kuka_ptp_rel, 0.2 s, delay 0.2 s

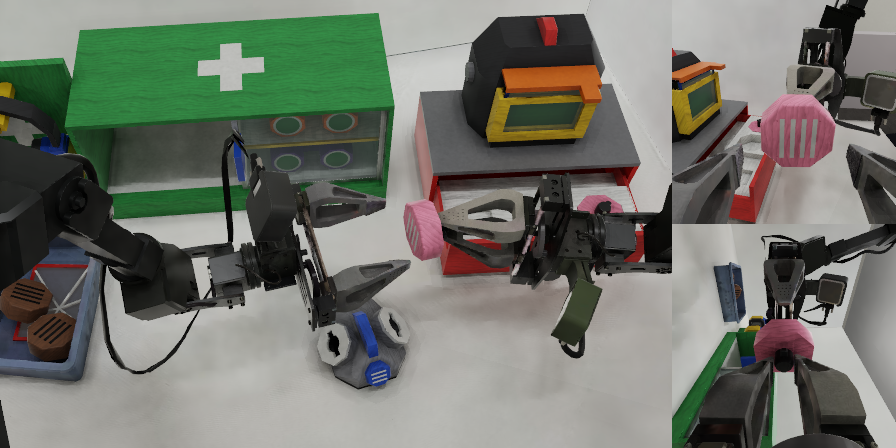R joints -1 24 50 99 88 106, 292 -82 212, 16 99 2, 1 -2 100, 17. L joints -23 21 49 -124 78 164, 284 -19 212, 19 -98 -2, -98 -19 -1, 68. Camera -104 59 826, 55 -4 -83, -7 -100 0

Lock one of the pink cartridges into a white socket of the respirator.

R: GRIP(0.0)
L: PTP_REL {A1 -0.99, A2 0.51, A3 -0.94, A4 -0.95, A5 -0.54, A6 -0.07}
L: GRIP(69.6)
